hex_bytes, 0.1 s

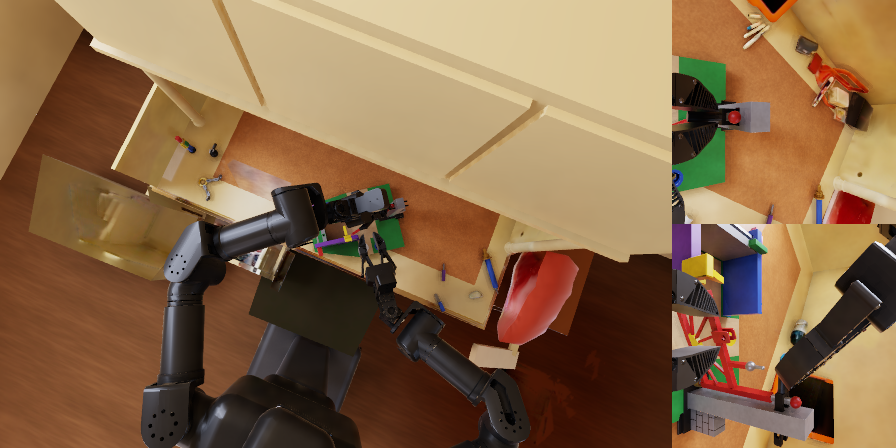R 104 1000 75, -22 33 92, 97 0 23, 28. L 133 939 154, 65 74 16, 21 3 -98, 10. Camera 1126, 0 99 12, 100 0 0

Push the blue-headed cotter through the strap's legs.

7E88187C07FE7D97F5B18800800800800800800FFF
